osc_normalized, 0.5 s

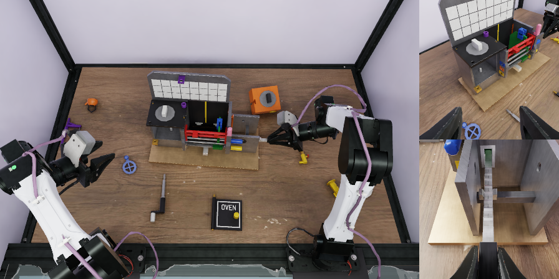R 365 -189 74, 8 86 -51, 100 -9 0, 14. L 213 286 267, 66 -65 -37, -70 -71 0, 47. Camera -178 25 979, 51 -1 -86, 0 -100 1

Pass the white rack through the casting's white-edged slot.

[-0.006, 0.046, 0.028, 0.046, -0.007, 0.003, 1.00, 0.000, 0.000, 0.000, 0.000, 0.000, 0.000, 0.03]
